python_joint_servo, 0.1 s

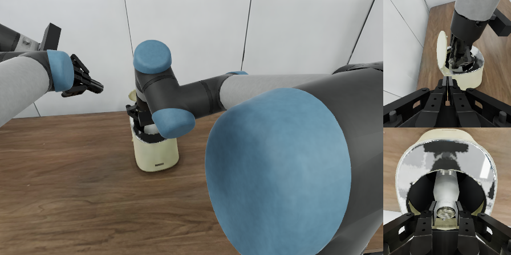R joints -162 -81 112 -145 -92 186, 530 50 144, 40 8 -91, -20 98 0, 28. L joints -182 -87 108 -126 -136 87, 526 181 265, 15 -73 -67, -97 1 -23, 1. Camera -116 11 707, 72 -9 -69, -12 -99 1
right.servo_j([-2.830, -1.406, 1.952, -2.536, -1.614, 3.245])
right.gripper.move(0.028)
left.servo_j([-3.184, -1.524, 1.877, -2.193, -2.375, 1.519])
left.gripper.move(0.001)

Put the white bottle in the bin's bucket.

right.servo_j([-2.829, -1.407, 1.956, -2.538, -1.614, 3.245])
right.gripper.move(0.044)
left.gripper.move(0.000)
